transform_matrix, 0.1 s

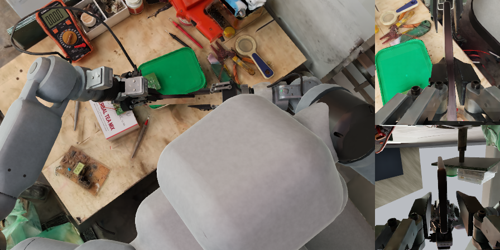R 243 -104 179, 57 82 -2, -82 57 0, 31. L 291 -39 222, -40 -58 -71, -82 57 0, 9. Camera 52 57 1368, 12 -9 -99, -61 -79 0
right matrix: -0.007 -0.818 0.575 0.243 -0.019 0.575 0.818 -0.104 -1.000 -0.005 -0.020 0.179; gripper: 0.031
left matrix: -0.410 -0.818 -0.403 0.291 -0.581 0.575 -0.576 -0.039 0.703 -0.002 -0.712 0.222; gripper: 0.009

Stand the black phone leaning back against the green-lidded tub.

right matrix: -0.017 -0.817 0.576 0.242 -0.019 0.576 0.817 -0.106 -1.000 0.003 -0.025 0.176; gripper: 0.042
left matrix: -0.409 -0.818 -0.405 0.290 -0.579 0.576 -0.578 -0.039 0.706 -0.002 -0.708 0.223; gripper: 0.000
